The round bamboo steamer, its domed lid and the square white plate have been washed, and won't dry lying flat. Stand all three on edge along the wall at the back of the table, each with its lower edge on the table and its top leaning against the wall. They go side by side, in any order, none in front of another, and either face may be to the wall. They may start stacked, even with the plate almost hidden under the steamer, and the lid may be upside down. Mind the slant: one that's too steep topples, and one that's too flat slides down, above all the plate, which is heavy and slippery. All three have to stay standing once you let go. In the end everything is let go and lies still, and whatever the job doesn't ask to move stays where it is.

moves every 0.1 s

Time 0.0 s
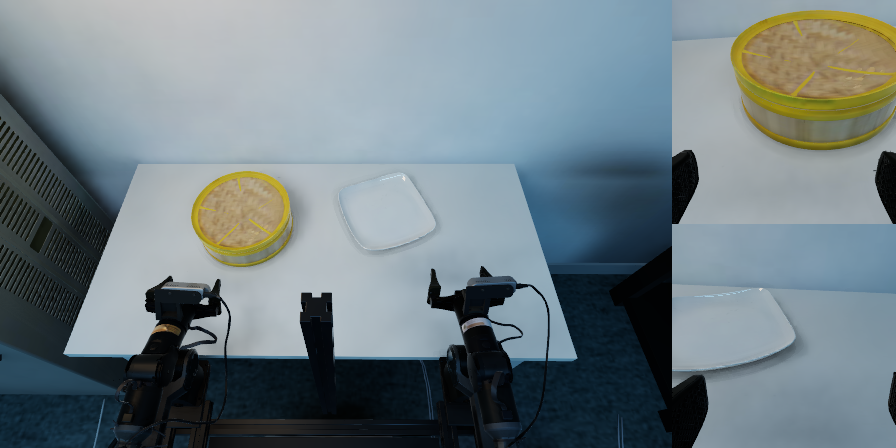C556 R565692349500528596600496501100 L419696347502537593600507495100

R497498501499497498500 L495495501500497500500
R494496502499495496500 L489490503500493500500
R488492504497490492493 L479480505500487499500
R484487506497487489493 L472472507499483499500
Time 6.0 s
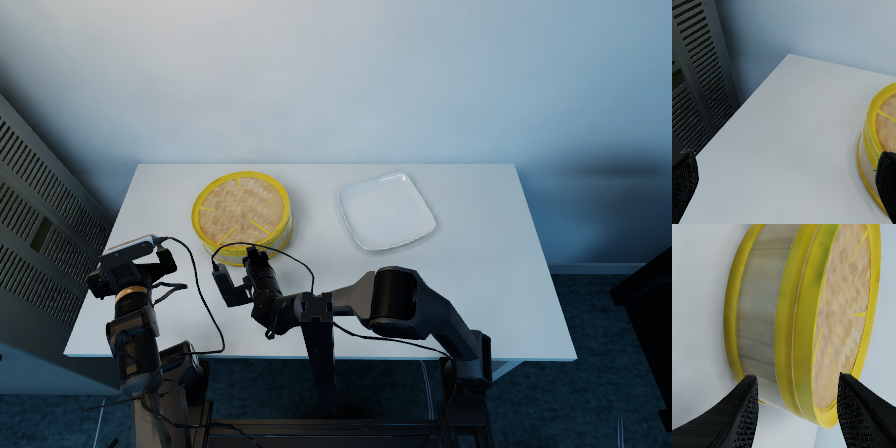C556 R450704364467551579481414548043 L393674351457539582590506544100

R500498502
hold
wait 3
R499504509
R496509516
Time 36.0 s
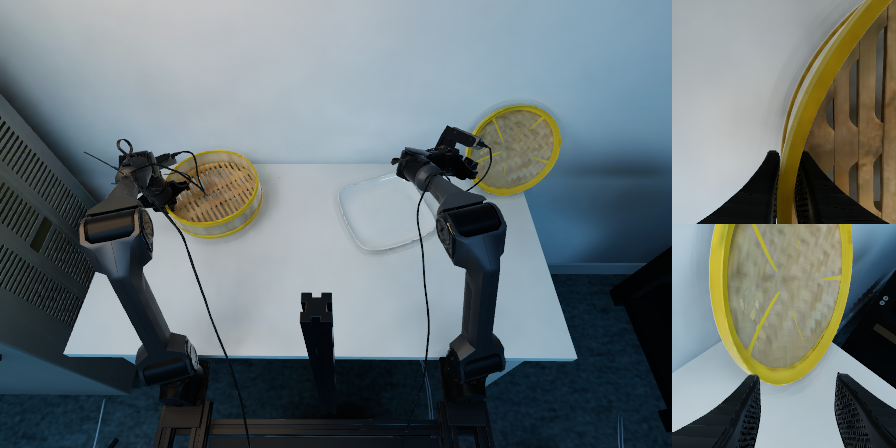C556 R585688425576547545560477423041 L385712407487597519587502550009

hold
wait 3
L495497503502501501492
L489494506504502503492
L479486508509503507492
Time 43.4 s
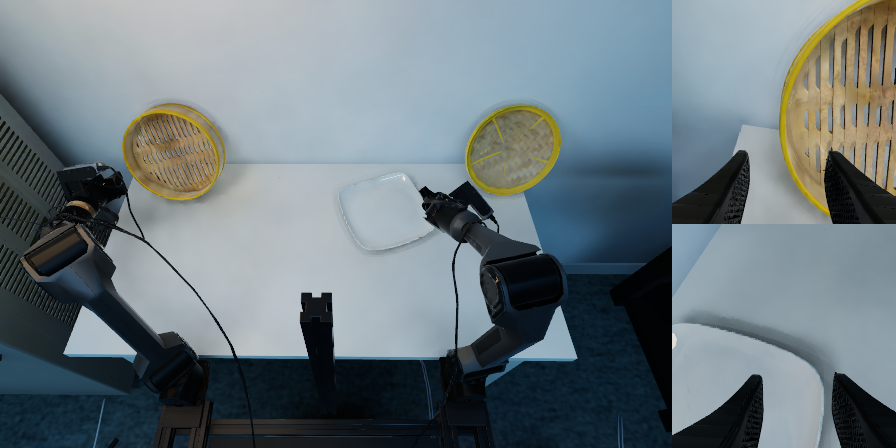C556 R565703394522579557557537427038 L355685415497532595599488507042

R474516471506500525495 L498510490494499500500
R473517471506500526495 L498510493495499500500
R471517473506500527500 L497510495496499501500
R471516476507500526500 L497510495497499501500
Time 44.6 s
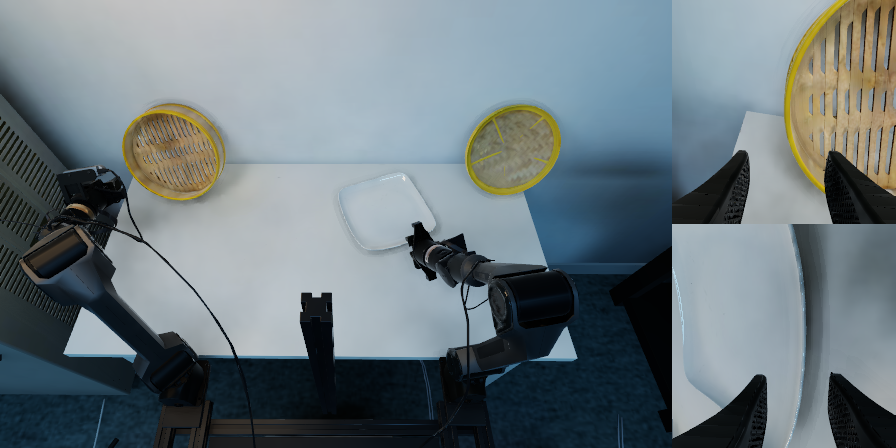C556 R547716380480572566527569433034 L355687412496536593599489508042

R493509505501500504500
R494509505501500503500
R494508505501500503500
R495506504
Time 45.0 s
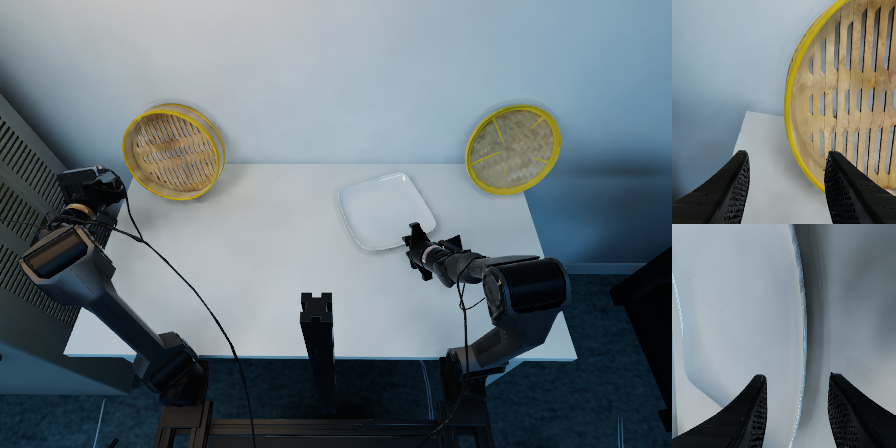C556 R545718381478571566524570433034 L355687412496536593599489508042

R497504503
R498503502
R498503502
R499502502
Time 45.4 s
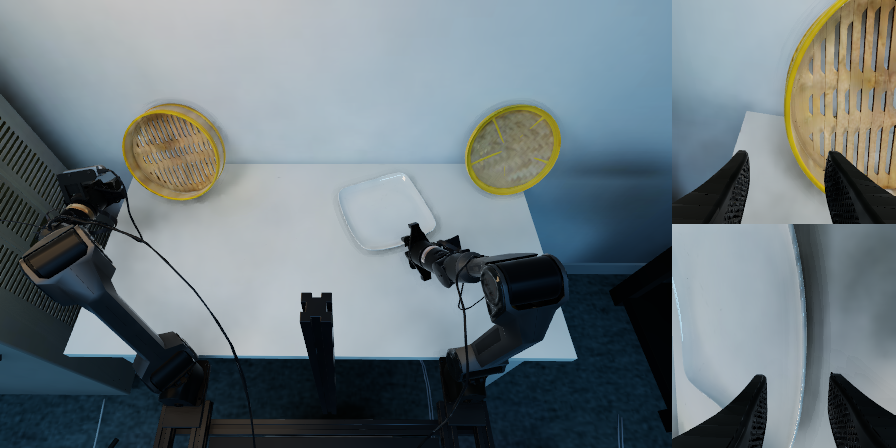C556 R544718381477571566524570433034 L355687412496536593599489508042

R499502502
R499501502
hold
hold
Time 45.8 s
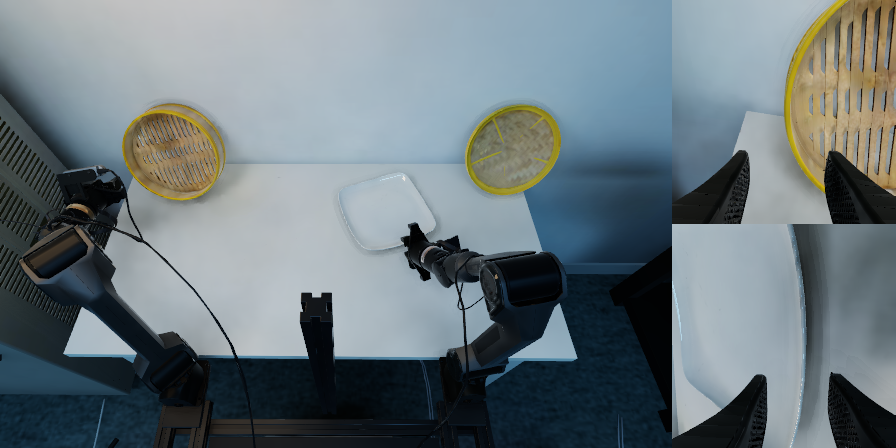C556 R544719381477571567524570433034 L355687412496536593599489508042

hold
hold
R497505507
R495510515
R494512520
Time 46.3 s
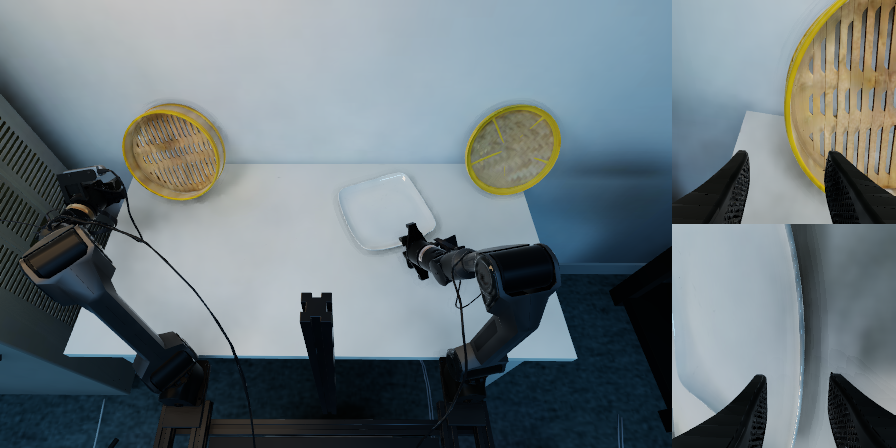C556 R543721384477572566524570432034 L355688412496536593599489508042

R494509520501501501500
R495507517
R496506514
R496505511
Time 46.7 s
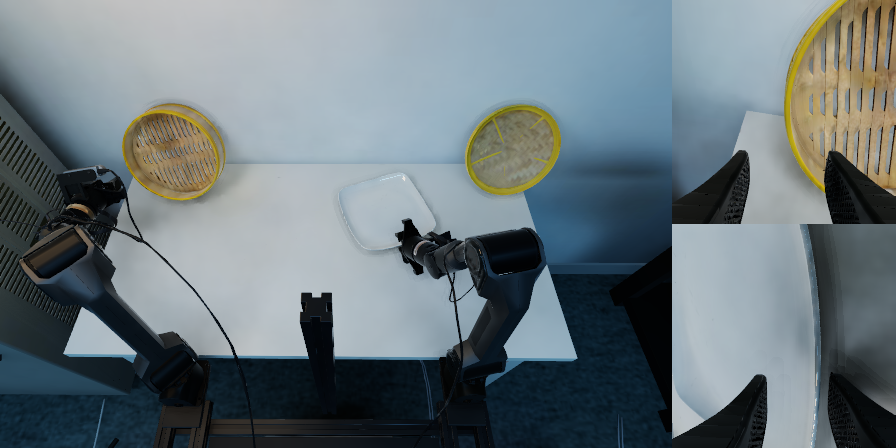C556 R542725389477571566523570432034 L355688412496536593599489508042

R497504509
R498503507
R499503504501500500494
R500503501501500500494
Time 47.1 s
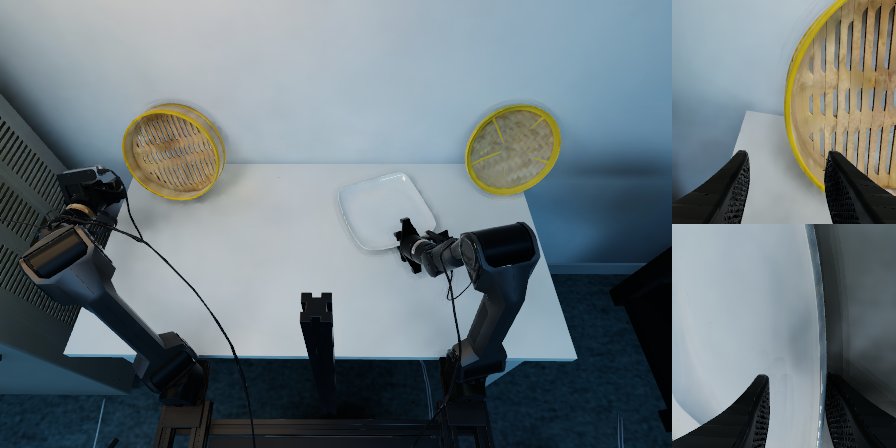C556 R541726390477571566523570433030 L355688412496536593599489508042

R501503499501500500489
R501504497501500500492
R501502498501500500482
R500501499500500500485
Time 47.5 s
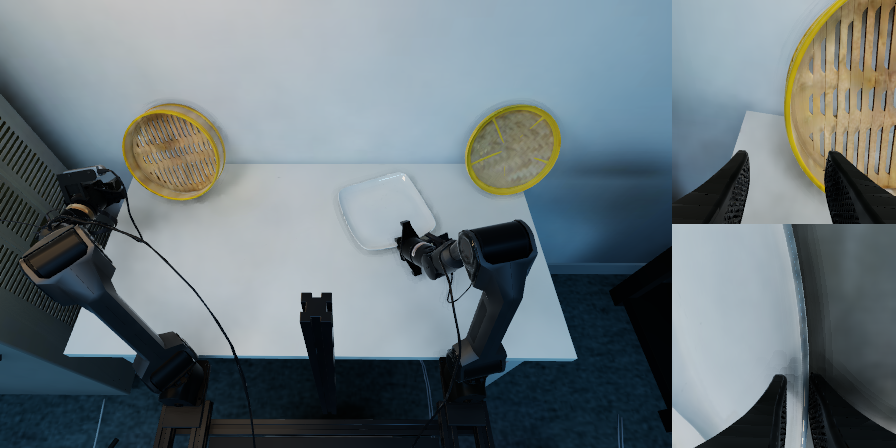C556 R542728389478572566523570432010 L355688412496536593599489508042

R500499501501500501494
R499496503
R500496502
R499496502
R499497502501500501493
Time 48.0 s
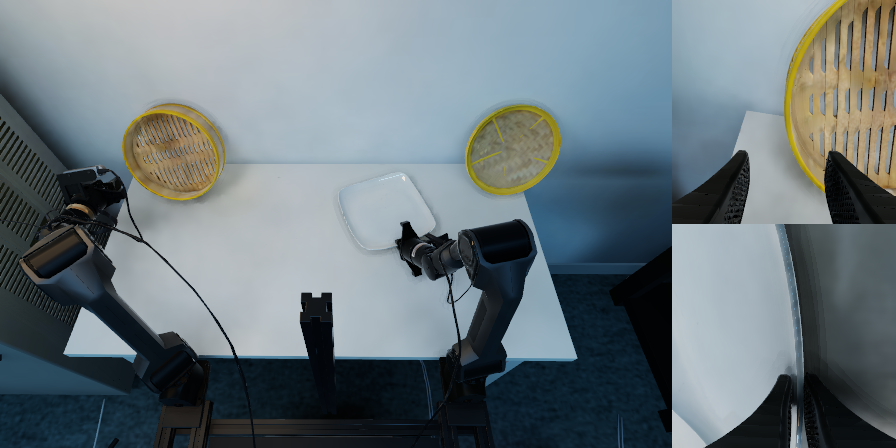C556 R542728389478572566523570432008 L355688412496536593599489508042

R499497502501500501493
R499497502501500501493
R499498502
R500498501
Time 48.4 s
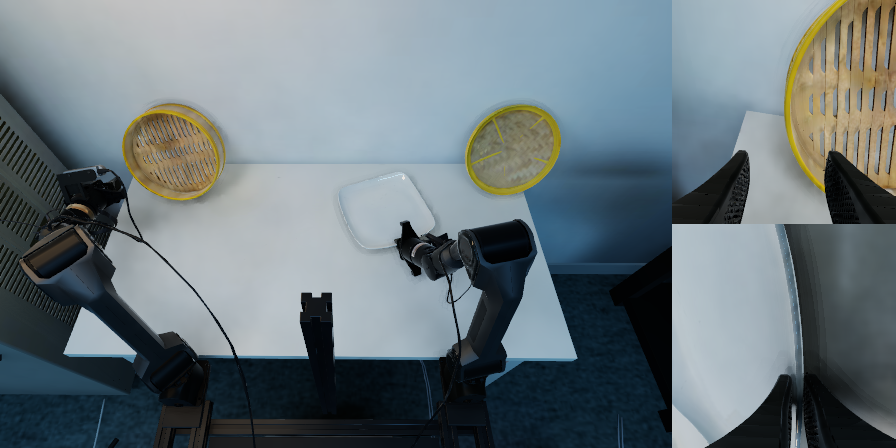C556 R541728389477571566523570433007 L355688412496536593599489508042

hold
hold
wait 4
R501495500501500500494
R501491500502500500494
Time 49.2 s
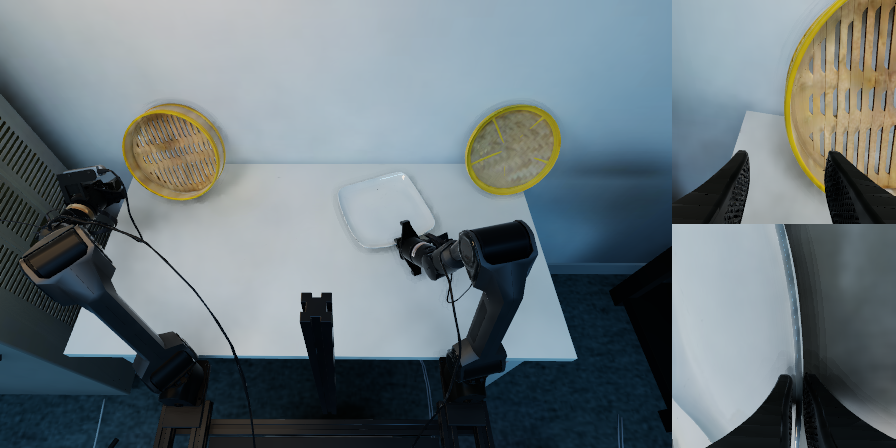C556 R541727389476570567523571433007 L355688412496536593599489508042

R501481498505500501494
R502473495508500502494
R499465494511496502495 L506501498499501499500
R496460494514493502495 L512501496499502498500
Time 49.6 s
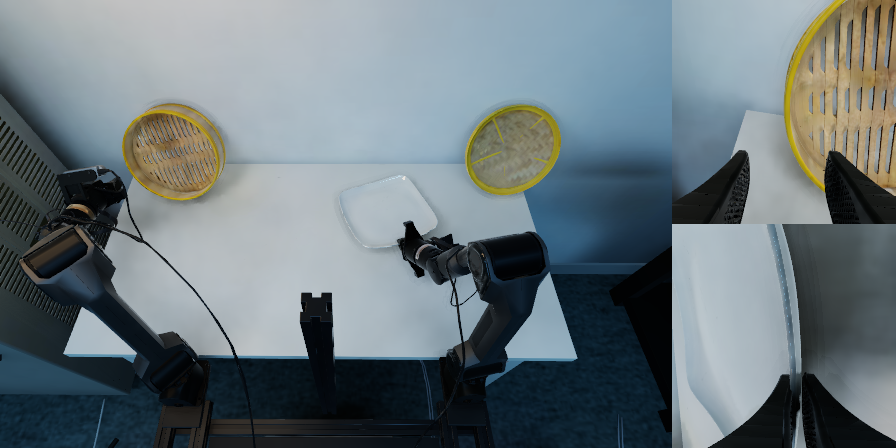C556 R542722385475569568524572435006 L355688412497537593599488508042

R489458502518488502495 L525502491497505497500
R483458510520485502495 L537501487497507495500
R480458514521484502495 L543498486497508495500
R479461515520484502495 L546497486497509494500
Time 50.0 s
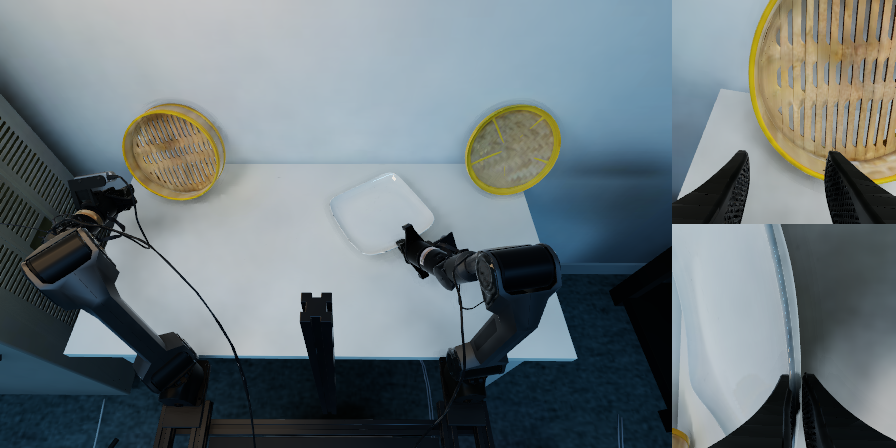C556 R540718383467565569534576445006 L365690408504541591599484503042

R479465514519484502495 L547497485497510494500
R479467514518484503495 L548498484496510494500
R482469515516488504495 L537498489497507496500
R482471515515487504495 L536498488497507496500
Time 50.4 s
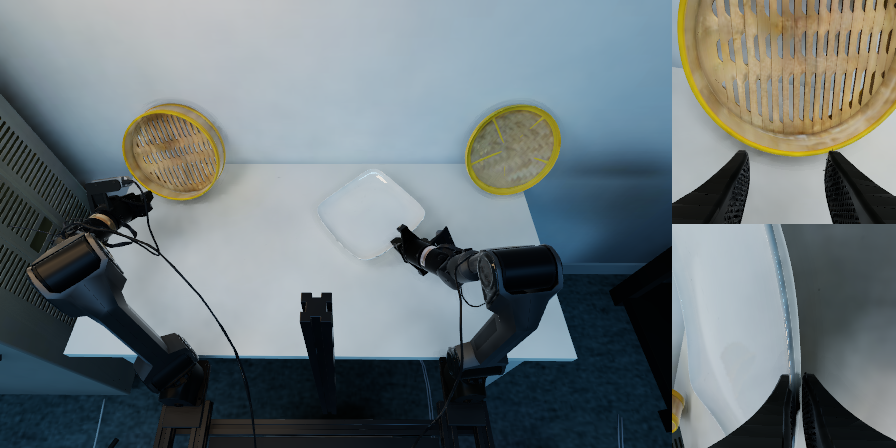C556 R537716382458561567544578456006 L378691403514545588598478495042

R481472515515487503495 L538498486497507495500
R480472515515485503495 L544498484497509494500
R481472514515488504495 L536498488498507495500
R482472514515487504495 L536498487497507495500
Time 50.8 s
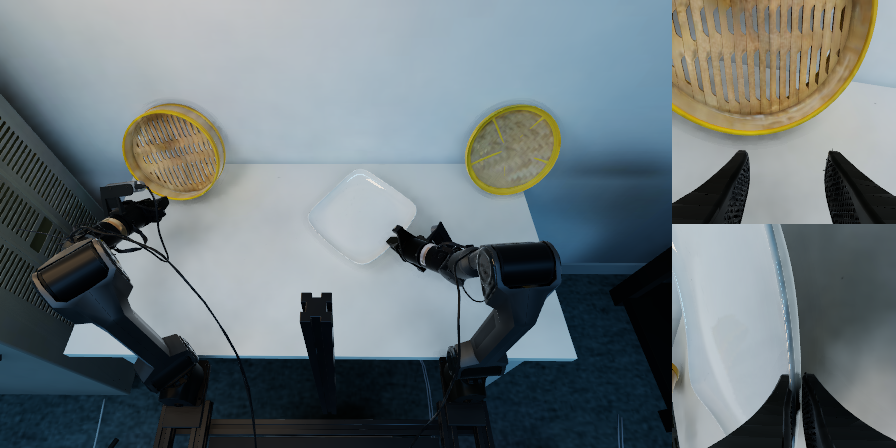C556 R534716382451560564552578466006 L389691399523547585596473488042

R482472514515486504495 L539498485497507495500
R481472514515485503495 L545499482496509494500
R482473512514487504495 L536499486497508495500
R482473511513487504495 L535499486497508495500
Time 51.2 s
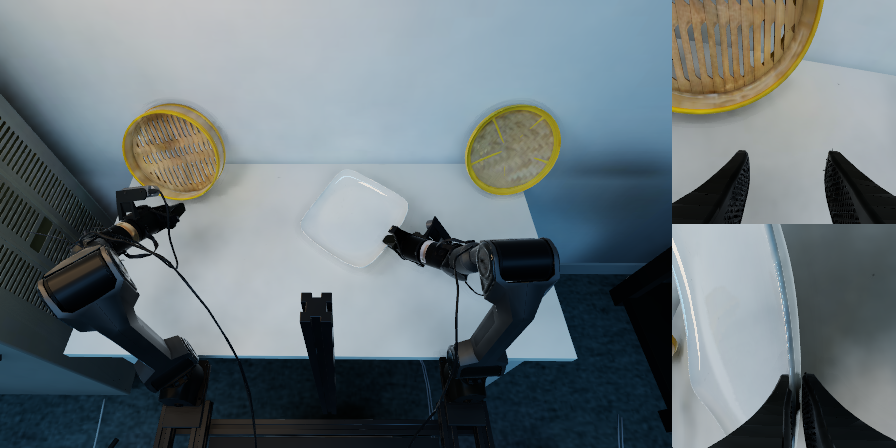C556 R531715383445558559558578478006 L400692394533549581593467482042

R483474511513486504495 L538499484497508495500
R482474511514485504495 L544499481496509494500
R483475510512488505495 L535498485497507495500
R483475508512488505495 L535499485497507495500
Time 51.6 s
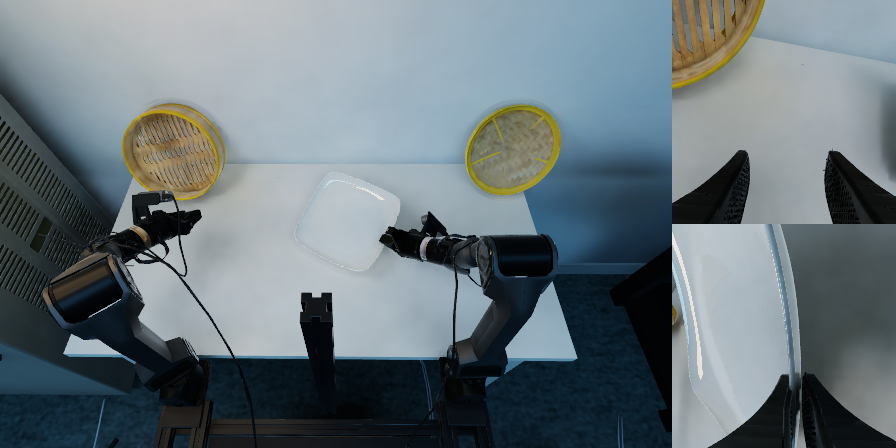C556 R529714383439557555563577490006 L411692389542550576589462476042

R483475508512487504495 L537499483496508495500
R483475508513485504495 L543499480495509494500
R484476508512488505495 L534499484496507495500
R484476507511488505495 L534500484496507495500
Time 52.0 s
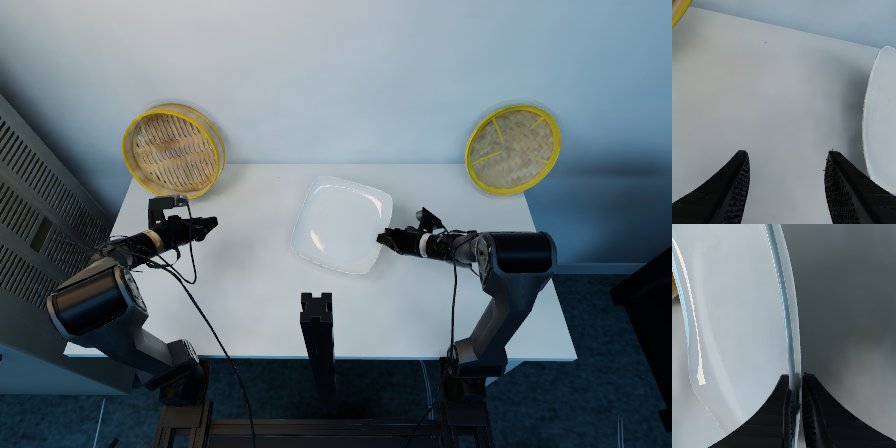C556 R527713383434557549567574504006 L423692384550551570585456471042

R484476507511487505495 L537500484496508495500
R484476507512485504495 L543500481495510494500
R485477506510488505495 L534500485496508495500
R485477505510488505495 L535502488496508496500
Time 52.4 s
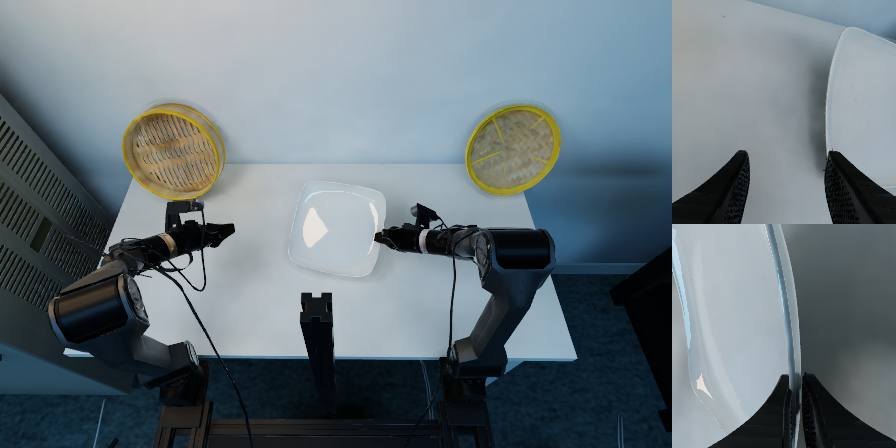C556 R525713384430556544568571518006 L434693380559552562580450466042

R485477504510488505495 L537504491496508496500
R485477504510488505495 L538505492495508496500
R486478504509489505495 L530504495496505496500
R487479504508491506495 L523506500496503497500
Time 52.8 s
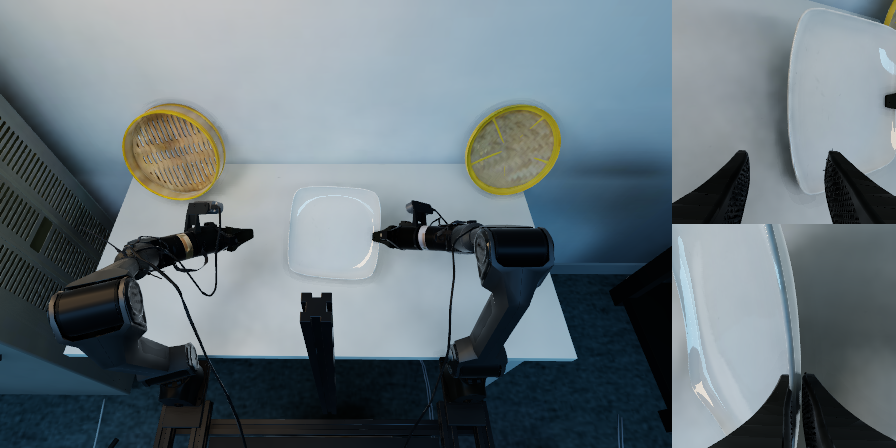C556 R523712384427557539568566531006 L446694377567552553574446460042

R488480504507492507495 L519508503497501498500
R488480504505494507495 L516508504497500498500
R488480504505495507495 L512506505
R489480504504496508495 L510505504499500499500
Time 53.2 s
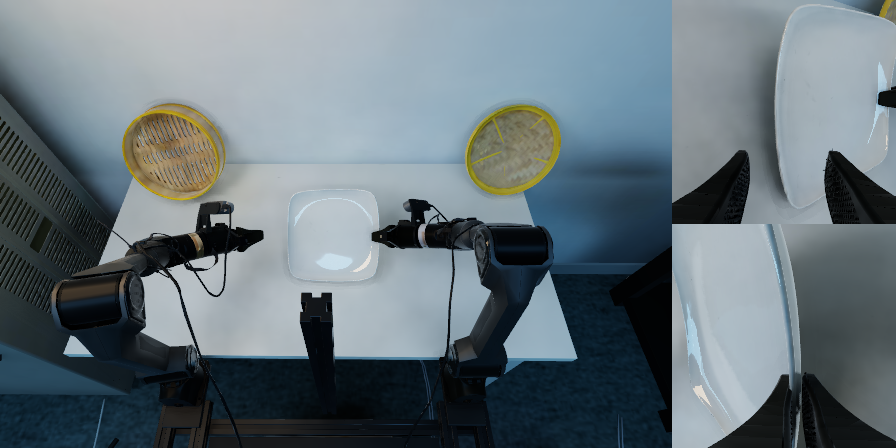C556 R523712384426557536567564538006 L451697377569552550572443461042

R488480504504496508495 L509504504
R488480503504496508495 L508504504
R489480503504496508495 L507503504500500500500
R489480503503497508495 L506503505
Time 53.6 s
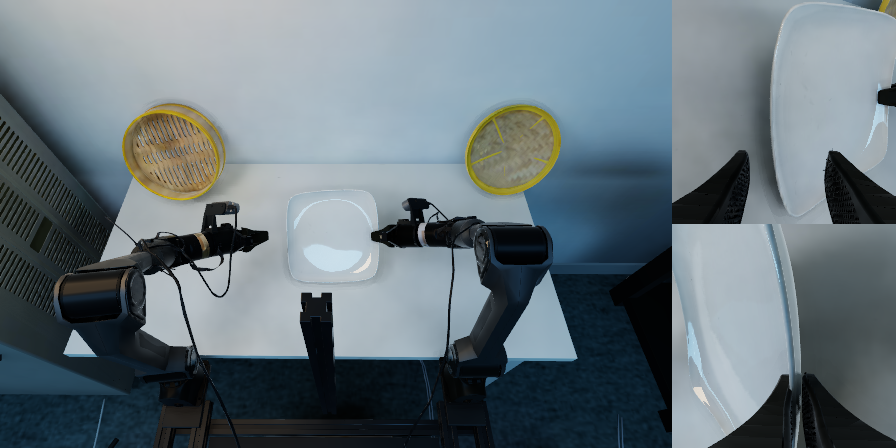C556 R523711384426557535567562541006 L453698378570552549571442460042

R488480503503497509495 L505503505
R489481503502498509495 L503501505
R489481504502499509495 L502500504
R490483503502499508495 L501499503
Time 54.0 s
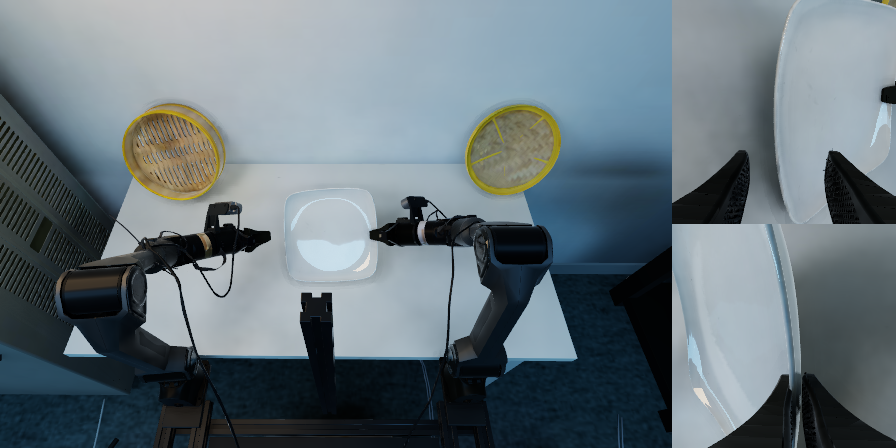C556 R521709384423554534564563543006 L454699378570552549571442460042

R493487502501500506495 L501499503
R496492501500500504495 L500499503
R498496500 L500499503
L500499503
